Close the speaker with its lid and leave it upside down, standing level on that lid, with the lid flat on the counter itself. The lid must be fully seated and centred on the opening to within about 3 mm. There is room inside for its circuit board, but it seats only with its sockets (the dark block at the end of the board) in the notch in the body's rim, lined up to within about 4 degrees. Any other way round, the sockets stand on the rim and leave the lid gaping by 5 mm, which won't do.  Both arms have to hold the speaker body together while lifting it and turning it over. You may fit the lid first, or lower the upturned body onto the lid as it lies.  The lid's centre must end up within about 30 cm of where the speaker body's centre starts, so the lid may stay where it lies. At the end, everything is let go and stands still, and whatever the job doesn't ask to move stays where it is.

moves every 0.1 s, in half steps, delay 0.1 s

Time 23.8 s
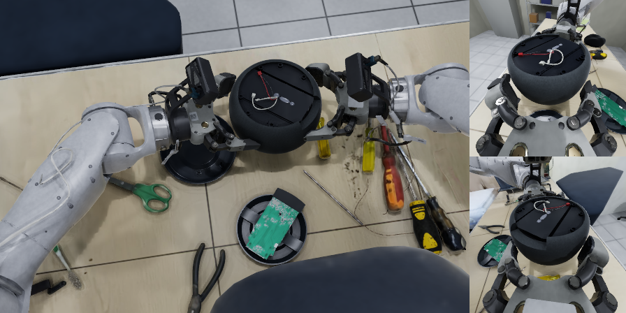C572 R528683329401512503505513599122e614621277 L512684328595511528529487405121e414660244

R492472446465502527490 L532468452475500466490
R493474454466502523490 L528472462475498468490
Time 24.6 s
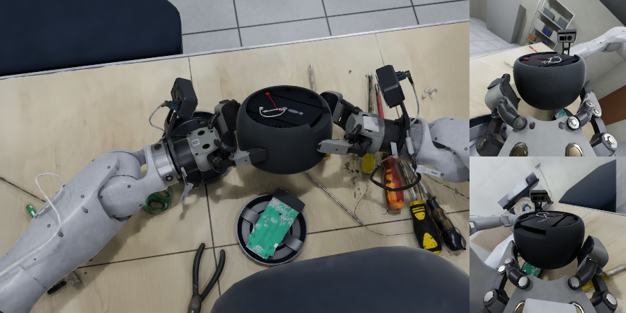C572 R532678323403489521510562578120e622623272 L513679321590488541526439425120e410666234

R490490476463504515490 L517488480469492477504
R487488480466504513490e509494491 L517486484471490479500
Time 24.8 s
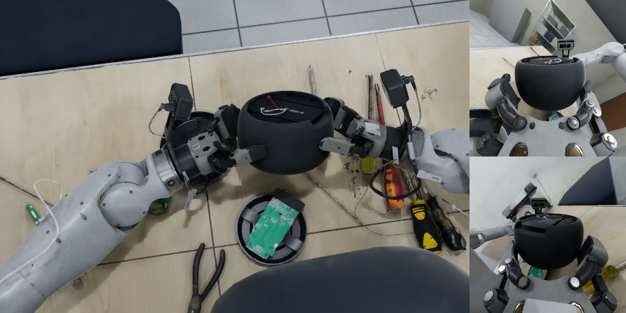C572 R533678323405488528511571569118e623623271 L513679321587487548526429434120e409667232

R485488479466504513495e521500483 L519486485471490479500
R487484482466506513495 L519484483471490479490
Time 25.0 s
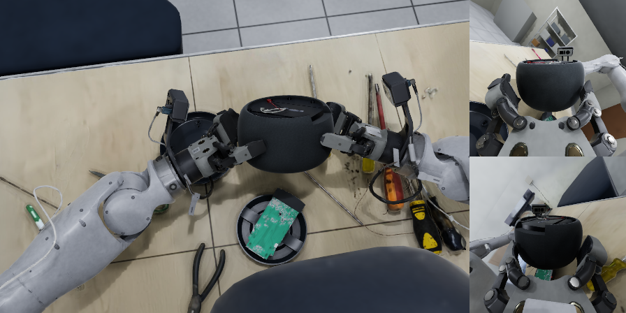C572 R534679323407489534512580559118e624623270 L512679322583488555525421444120e408668230

R488480484466508513495 L519484481471490481504
R487482482466506511505e517486482 L519484479471490481500
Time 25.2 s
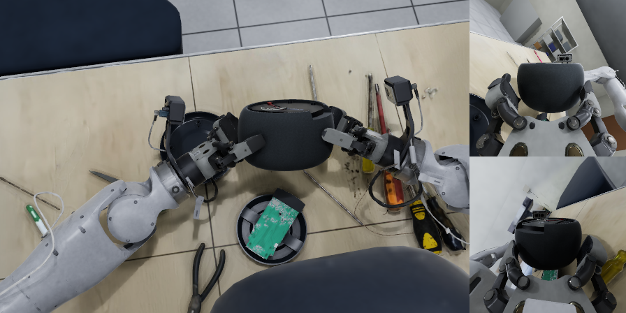C572 R535679324409491541513587547118e626621268 L512679322578490561524414455119e408668228

R485484479468504509500e524492477 L517484480470488483500e502520476
R487482482468506509500 L519484479470488483500e504522476
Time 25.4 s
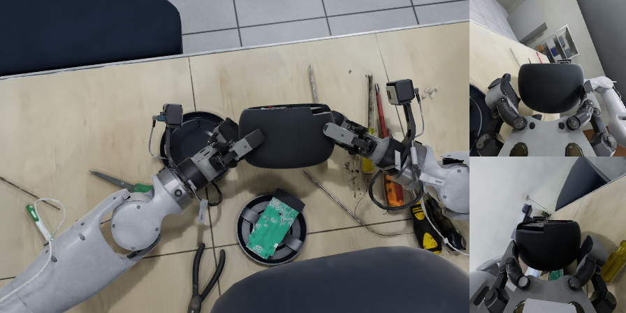C572 R535679324412494546513593536118e628620267 L511680322573494568523408467119e407670226

R487478482469508507500 L522482477470488483500
R481482477469506503500e532494464 L522484475470488485500
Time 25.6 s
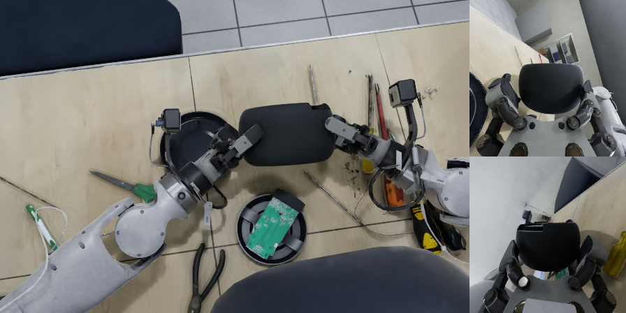C572 R536679325414498551513596526117e629619265 L511680322569498572522405477119e407671224

R480482475469504503500e543506456 L522482473470488485500
R482476475469506505500 L523478469472488486500
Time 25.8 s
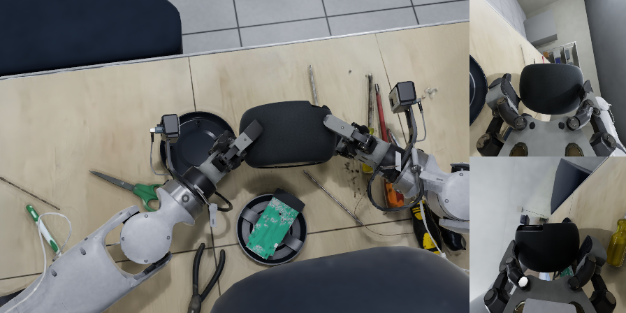C572 R536681324416506554516598513117e632618261 L510681322563505578521403490118e407671223

R482476475471504504500 L525478467470490485500
R478478470469502501500 L528480464468492487500
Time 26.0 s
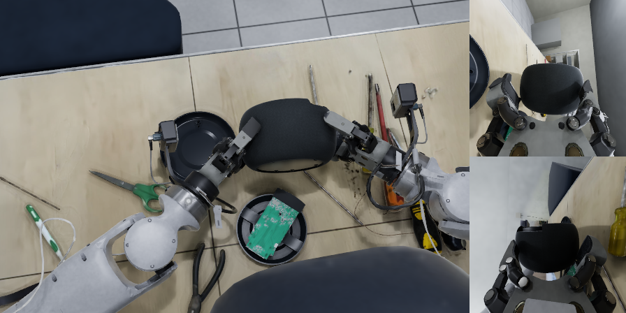C572 R536681324419513557516599501117e635617258 L509681321557513581519402502117e408672222

R477480468470500499500e522492465 L530480460468494487500
R474478461468494499500e524494465 L531478456468496485500e521526493
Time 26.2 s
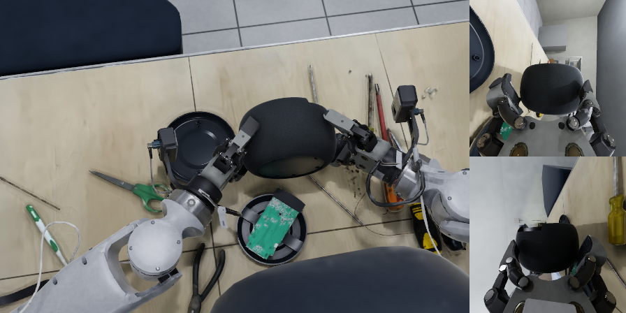C572 R536682322422523558519597487117e637616255 L509682319553522582517403516117e409674222

R472476459467490501500 L529478454466500483500e521526493
R469474455467488501500 L530478452464502482500
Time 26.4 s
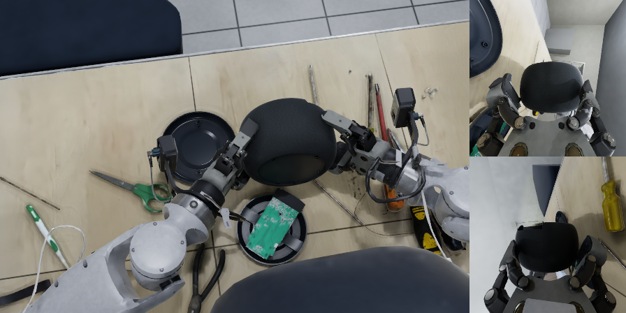C572 R536682320422532554521594475117e638615252 L508682316550531581513405529117e410675221

R471478451465488501500 L526480449464504482500
R472480447466488499500 L527480445467504481500
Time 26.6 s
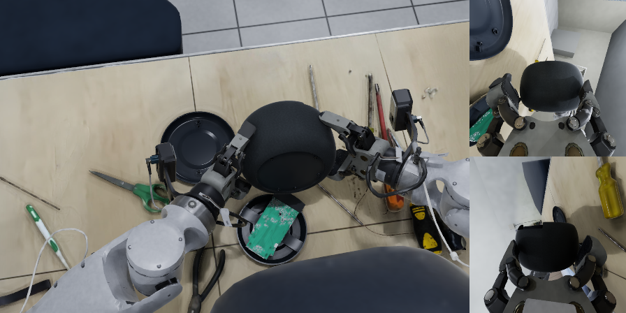C572 R535683317422542547523588459117e639613250 L508683312550542575508411545117e411677220

R472482445466488499500 L523482441464502482500
R472484443466486499500e504492488 L522484439464502482500
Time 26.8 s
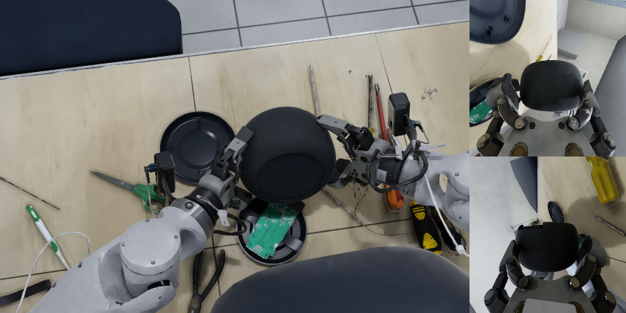C572 R535683313423550539527581448117e639612249 L507684307550551570504418557117e412678220

R472482443466488499500e501494494 L521482441465502480500
R472484443464488498500 L519484440465502480500
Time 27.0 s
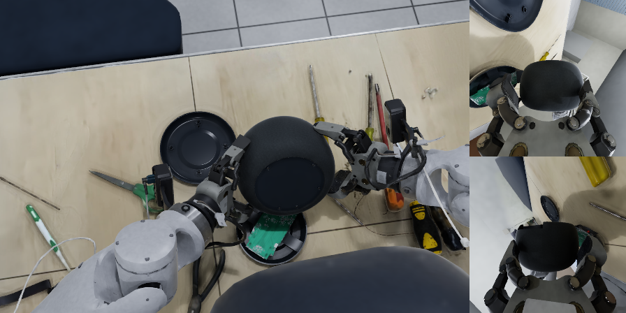C572 R534684310423555532529575440117e639611248 L507684303551556565501424565117e413679219

R473486441464490498500 L517486442465502480500
R475486441464490496500 L517486442467500481500
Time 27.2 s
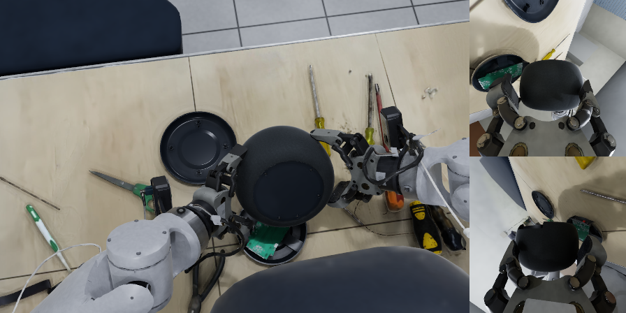C572 R533684305425561523532565431117e638609249 L507685298552562558497433574117e413679219

R476488444464490496500 L515486442465500480500e489488506
R476488446464490496500 L513488445464500482500e483482507
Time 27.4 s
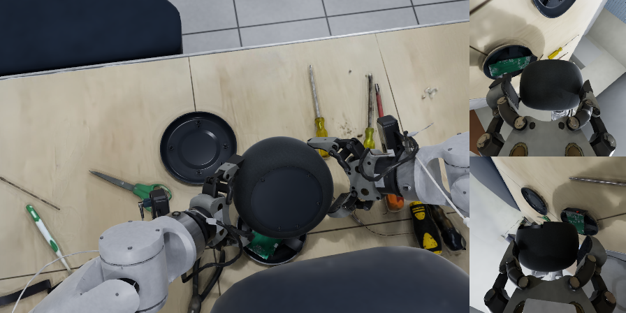C572 R533685301427567514535554424117e636606250 L506685293554567551492444583117e412678219

R477488452466492497500 L509488453468502485500
R481488467480494501500e488494512 L511488467482502487500
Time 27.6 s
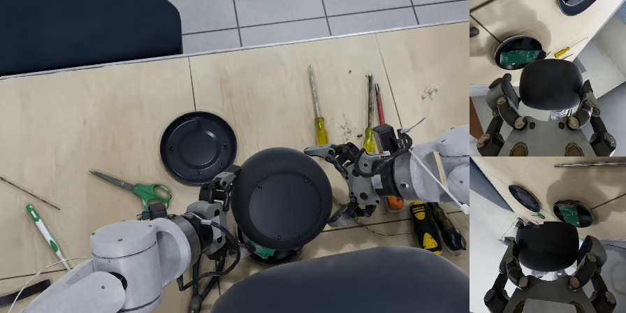C572 R532685297429570504538543418117e634604251 L506686288556571543489455589118e411677220

R480490471480494501500e490498515 L512490474482502487500
R481492469476496498500 L513492470478502486500
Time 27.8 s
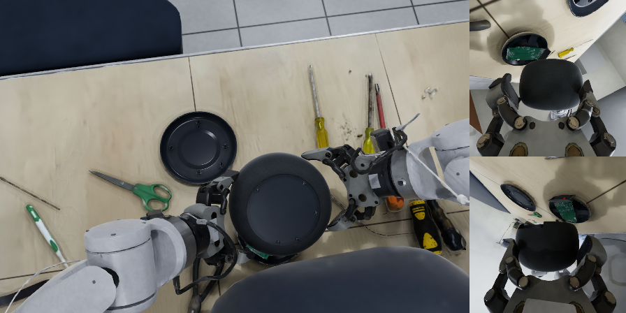C572 R532686295430571499539537416117e632603253 L506686286558572538488461591118e410676220

R480492473478496499500 L512490476479502489500e485478508
R483490479486496502500 L513490482487502490500e482476509
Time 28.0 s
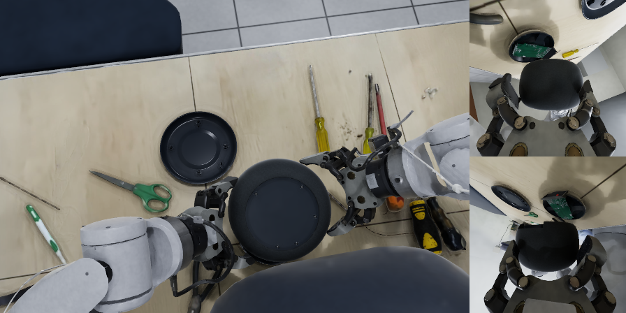C572 R531686293432573493540530414117e631602254 L505686284559574533486469594118e408674220

R485490481486496502500 L514490486487502490500
R483490479480498501500 L515490482484502487500
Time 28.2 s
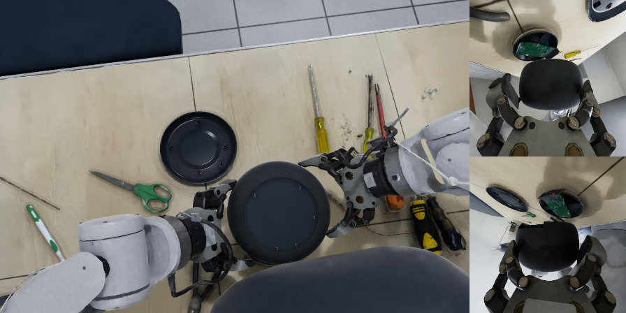C572 R531687292432573490541526412117e629601256 L505687283560574530486473595118e407673221

R481490479478498501500 L513492484482502487500
R481488481482498501500 L512490486483502489500
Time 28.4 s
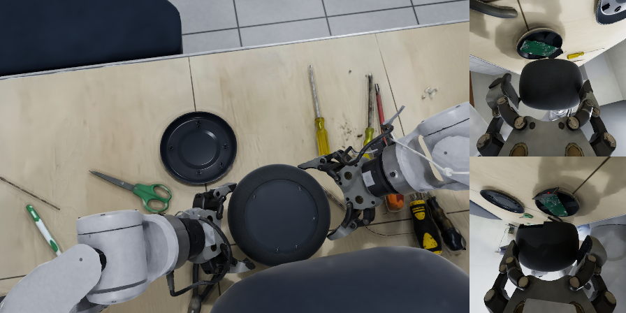C572 R531687290435574483542517411117e627600258 L505687281563574524485482597118e407672221

R480488483474498498500 L514490488476502486500e491480517
R480490483464498496500 L514490488468502483500e491476519
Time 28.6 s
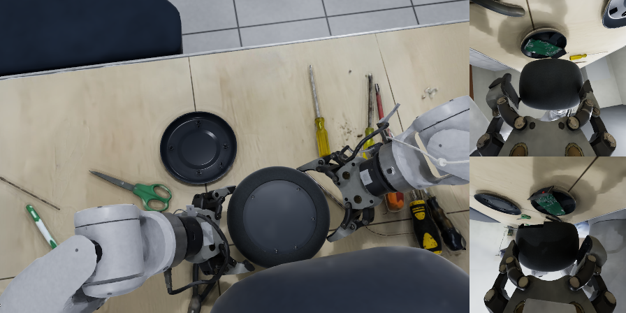C572 R531688289437574476542506409117e623599261 L506687280565574516484492598118e406670222

R479490489478498501500 L513490494479502489500
R479488493493498505500e480490509 L513488496495502493500
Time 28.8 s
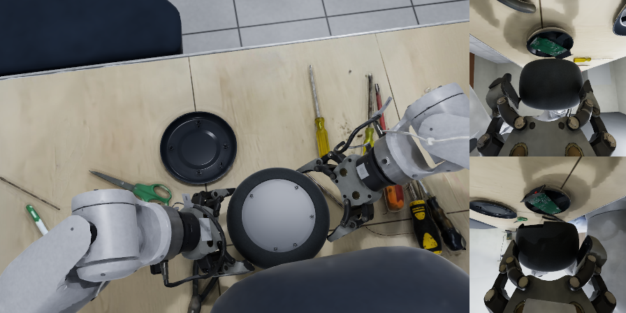C572 R531688289438573471542500409117e621598262 L505688280566574512484498599118e405669223

R479484491497498506500e490492500 L515488496501502494500
R481484489497500506500 L517488497501502492500
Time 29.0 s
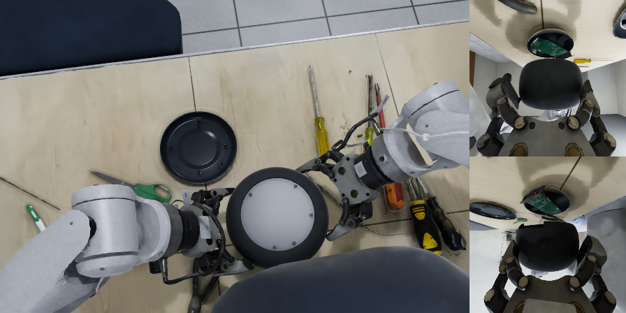C572 R531688289439573471543500410117e620598263 L505688280566574512484498599118e405669223

R481484489497500508500 L517486495501502492500
R481484489497500508500 L517486495501502492500
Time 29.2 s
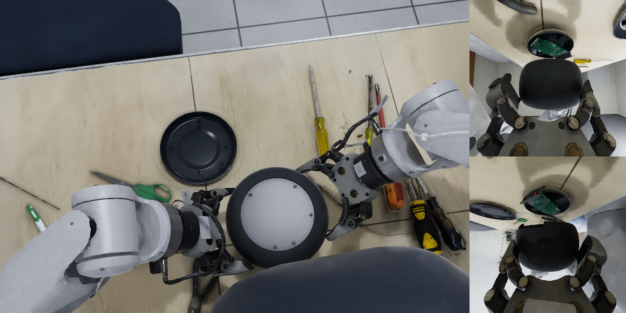C572 R531688289439574471542500409117e620597263 L505688280566574512484498599118e405669223

R479484489497500508500 L515486496501502494500
R479484491497500508500 L515484496501502494500
R481484491497500508500 L515484496501502494500
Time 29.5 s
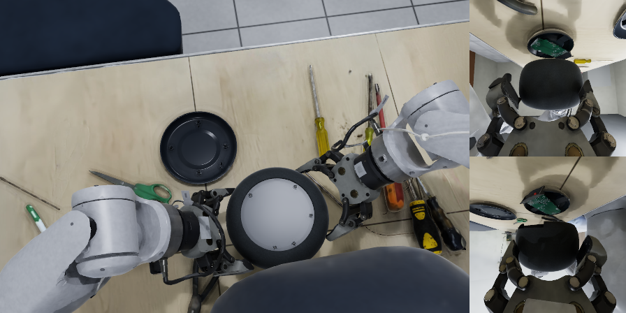C572 R531688289439574471542500409117e620597263 L505688280566574512484498599118e405669223

R481484491497498508500 L517486497501502492500
R481484491497498508500 L517486497501502492500
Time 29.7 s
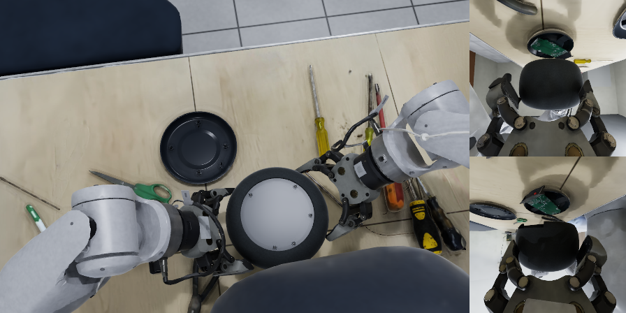C572 R531688289439573471542500409117e620597263 L505688280566574512484498599118e405669223

R481484489497500508500 L517486495501502492500
R481484489499500508500 L517486495501502494500
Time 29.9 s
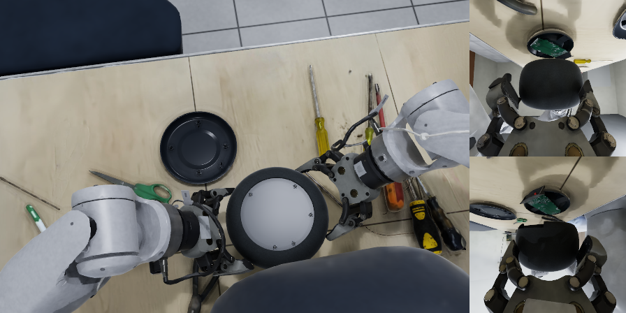C572 R531688289439573471542500409117e620598263 L505688280566574512484498599118e405669223

R481484489499500508500 L515484494501502494500
R481484491497500508500 L515486496501502492500
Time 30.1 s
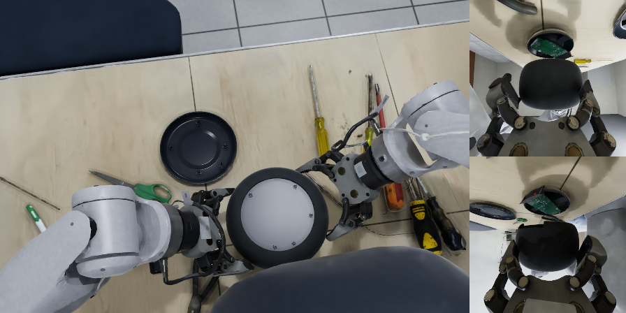C572 R531688289438573471542500409117e620598263 L505688280566574512484498599118e405669223

R481484491497498508500 L517486497501502492500
R481484491497498508500 L517486497501502492500
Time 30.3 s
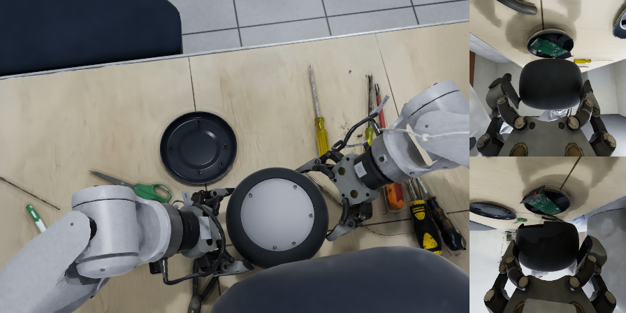C572 R531688289438573471542500409117e620598263 L505688280566574512484498599118e405669223

R481484491497500508500 L515486496501502494500
R481484489497500506500 L517484497501502494500
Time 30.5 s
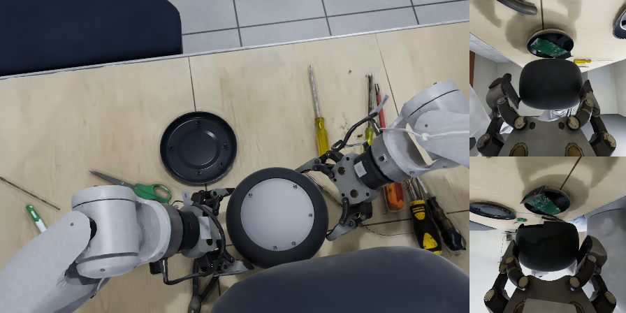C572 R531688289438573471542500409117e620598263 L505688280566574512484498599118e405669223

R481484489497500506500 L517484497501502494500
R481484489497498508500 L517486495501502492500
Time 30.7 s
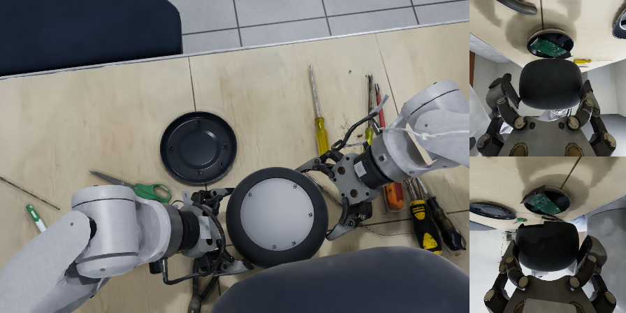C572 R531688289439573471542500409117e620598263 L505688280565575512484498599118e405669223

R481484489497498508500 L517486495501502492500
R481484489497500508500 L517486495501502492500
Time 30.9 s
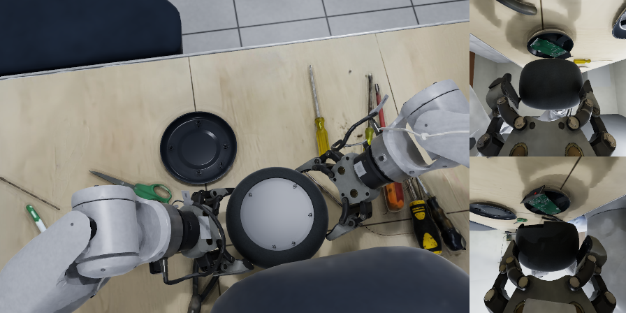C572 R531688289438573471542500409117e620598263 L505688280566574512484498599118e405669223

R481484489499500508500 L517484497501502492500
R481484489499500508500 L517484497501502492500
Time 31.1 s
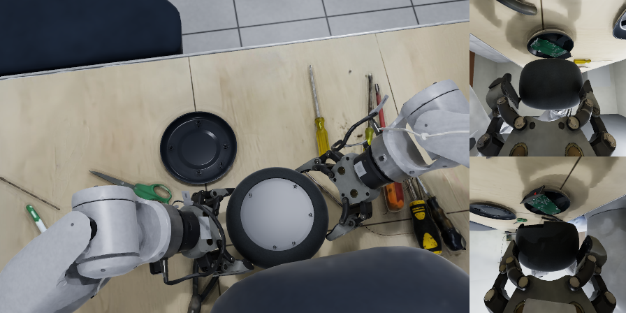C572 R531688289438573471542500409117e620598263 L505688280566574512484498599118e405669223

R481484489497498508500 L515484496501502492500
R481484491497498506500 L515484496501502492500
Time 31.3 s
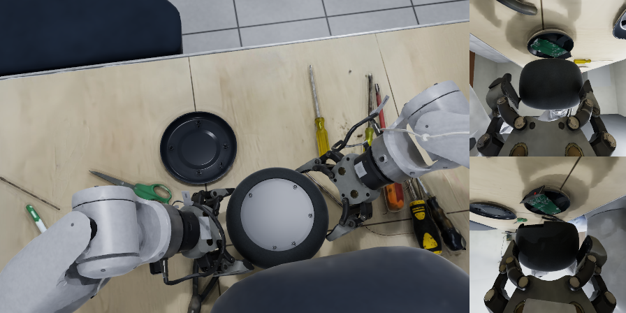C572 R531688289438573471542500409117e620598263 L505688280566574512484498599118e405669223

R481484491497498506500 L517484497501502492500
R481484489497500508500 L517484495501502494500
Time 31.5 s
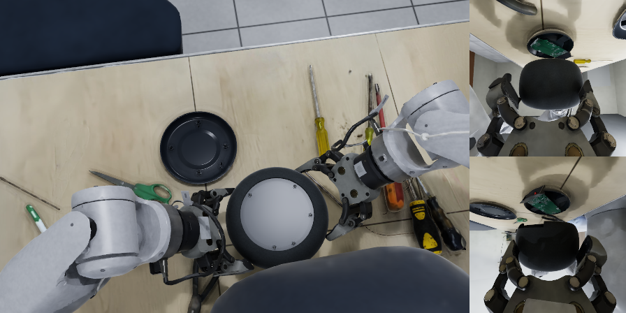C572 R531688289438573471543500409117e620598263 L505688280566574512483498599118e405669223

R481484489497500508500 L517484495501502492500
R481484489497500508500 L517484495501502492500
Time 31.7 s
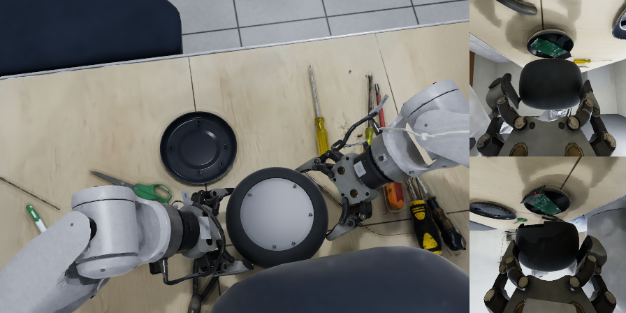C572 R531688289438573471542500409117e620597263 L505688280566574512483498599118e405669223

R481484489497500506500 L517486497501502492500
R481484489497500506500 L517486497501502492500
R481484489497500508500 L517484497501502492500
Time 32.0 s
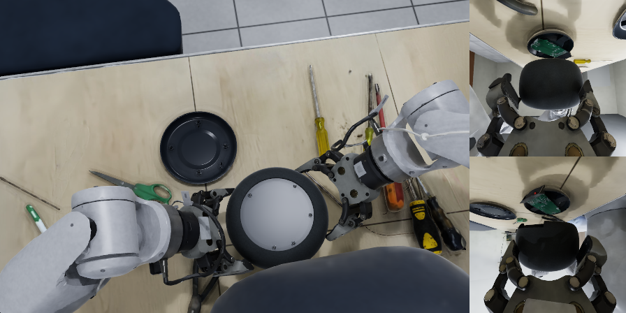C572 R531688289439574471542500409117e620597263 L505688280566574512483498599118e405669223

R481484489497500508500 L517484497501502492500
R481484489497498508500 L517484497501502492500
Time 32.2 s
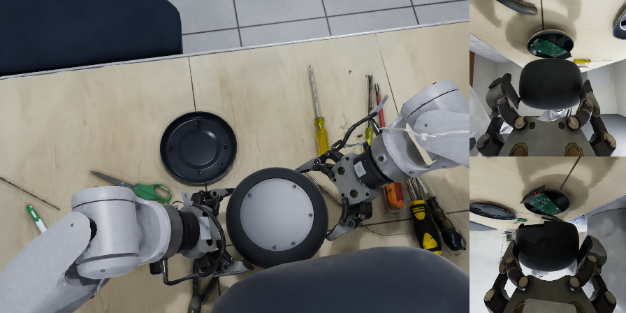C572 R531688289439574471542500409117e619598263 L505688280566574512483498599118e405669223

R481498491497496508500 L517494497499500496500
R481510493497496508500 L517504495498498500500
R481518493497494508500 L517510495498498502500
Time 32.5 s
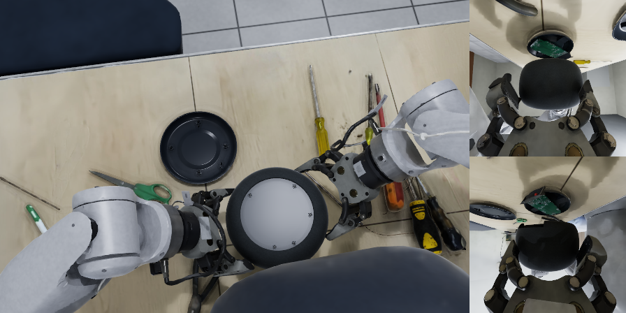C572 R531691289439573470544500410117e619599264 L505690280564576513482499598118e406669223

R479516495499494508500 L517508497498498502500
R479504493497496508500e480498513 L517498497e496488512
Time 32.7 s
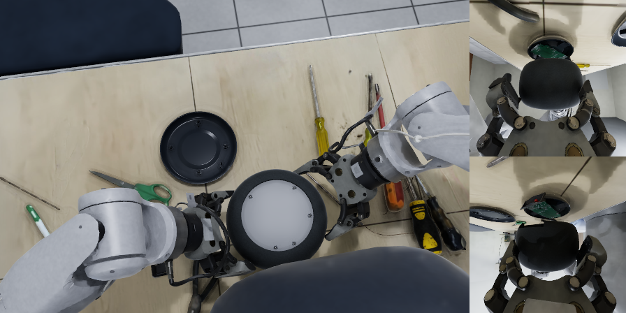C572 R531694290439573469546500411117e618601266 L505692280561578512480500598118e406669224

R477500490497498508500e478492513 L519496497498500498500e494484513
R479500493497498508500 L519496497500500498500
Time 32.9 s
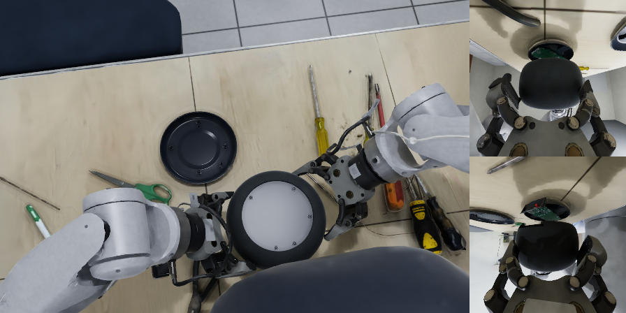C572 R531695290440574469546500411117e617601267 L505693280560579512480500598118e406668225

R479500493496496510500 L519498497501498496500
R479496493496498510500 L517494497
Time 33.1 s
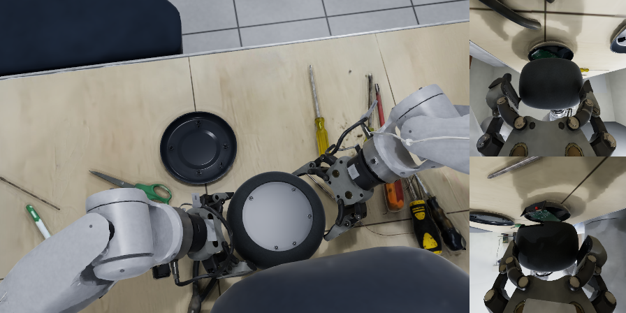C572 R531697290440573468547500412117e616601268 L505695280559580513479500598118e406667225

R479494491497498508500e483492507 L517494497
R479494491499500508500e481488507 L517496497501502494500e497492506
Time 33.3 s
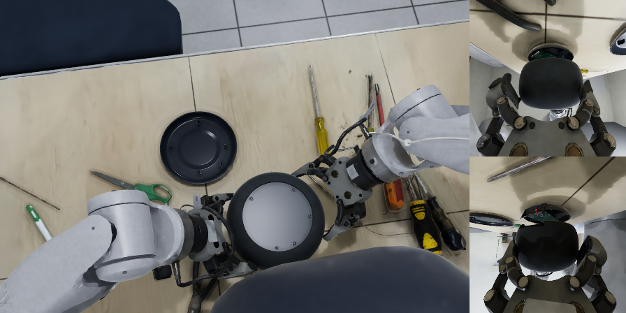C572 R531698290439573468547500412117e615601269 L505695280559580513478500598118e405667225

R479496491499500506500 L519498497501502494500e495490505
R479496491497500508500 L519498497501502494500
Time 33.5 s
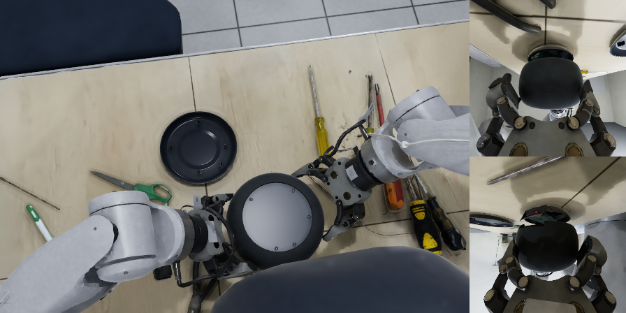C572 R531699290440573468547501412117e614600269 L505696280558580513479500598118e405667225

R479492493497500508500 L517494497501502492500
R479486493497500508500 L517490497501502492500
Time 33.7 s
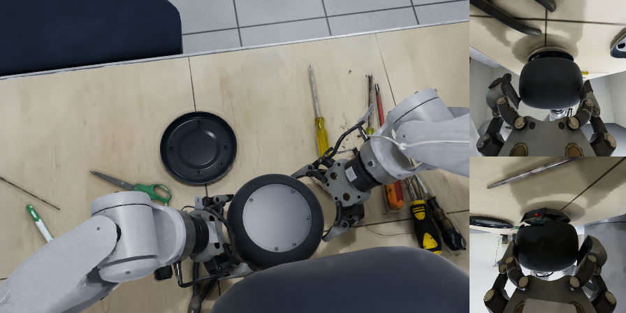C572 R531700290440573468547500412117e613601269 L505697280558580513478500598118e405666225

R479484493497500508500 L516488499501502492500
R479482493497500508500 L518488499501502492500
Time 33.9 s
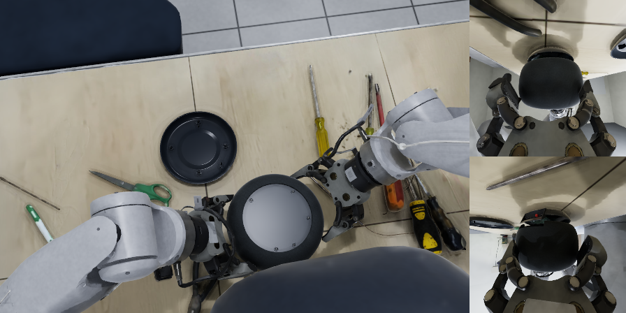C572 R531700290440573468547500412117e613601270 L505697280558580513478500598118e405666225

R477482490497500508500 L519488497501502492500
R477482490497500508500 L519486497501502494500
R477482490497500508500 L519486497501502494500
R477482490496500510500 L519486497501502492500
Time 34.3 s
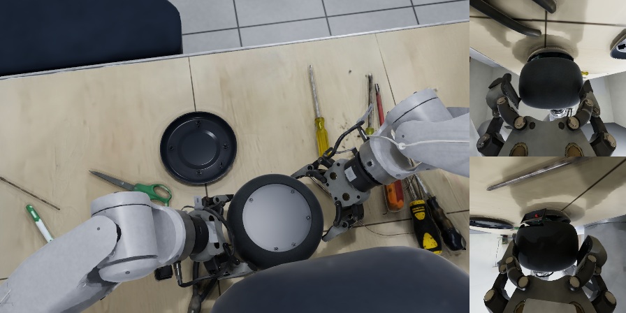C572 R531700290440573468547500412117e613601270 L505697280558580513478500598118e405666225

R477482490496500510500 L519486497501502492500
R477482490499500508500 L519486497501502492500
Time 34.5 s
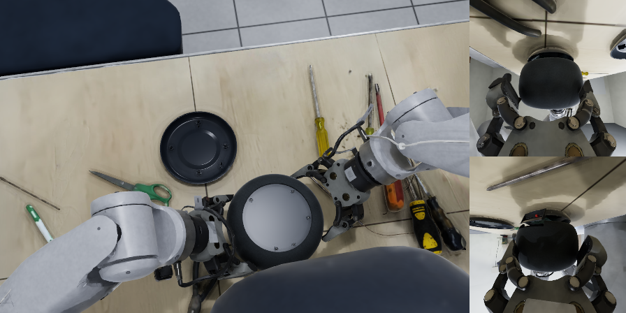C572 R531700290440573468547500412117e613601270 L505697280558580513478500598118e405666225

R477482492499500508500 L518486499501502492500
R477482492497500508500 L518486499501502492500
R477482490496500510500 L519486497501502492500
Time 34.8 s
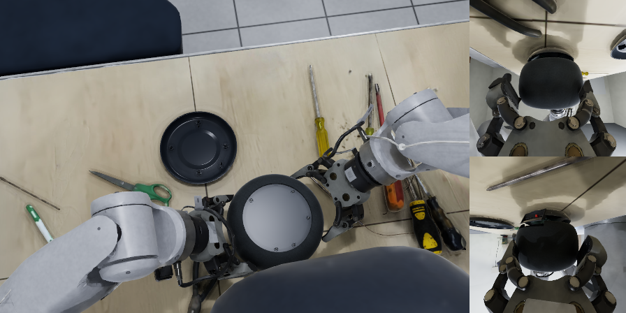C572 R531700290440573468547500412117e613601270 L505697280558580513478500598118e405666225

R477480490496500510500 L519484497501502492500
R477480490496500510500 L519484497501502492500
R477482490497498508500 L519486497501502492500
R477482490497498508500 L519486497501502492500
R477484492497500508500 L519488497501502492500
R479486493499500508500 L518492499501502492500
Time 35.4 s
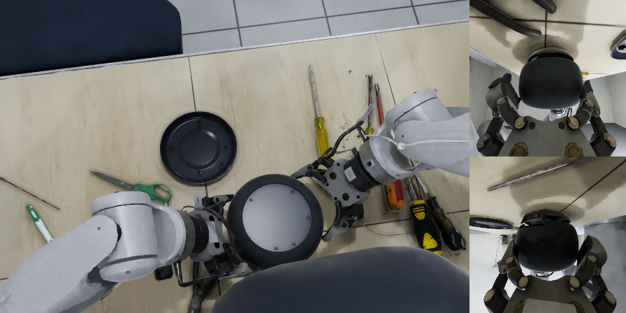C572 R531701290440574468547500412117e613601270 L505698280558580513478501598118e405666225

R479490493499498508500 L518494499501502492500
R479492491497498508500 L519496497502502490500
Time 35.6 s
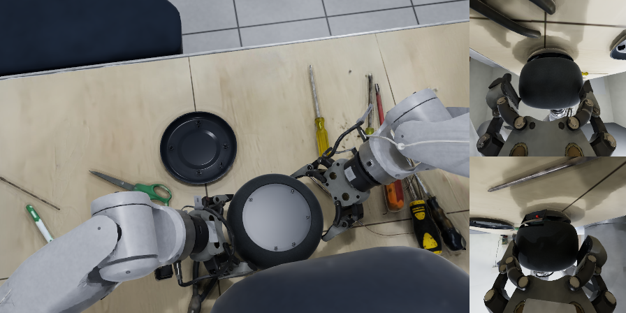C572 R531701290440574468547501412118e613601270 L505698280559580513478500598118e405667225

R477492490497498508500e483494505 L519498497501502492500
R477492490497500508500e481490505 L517496497501502492500
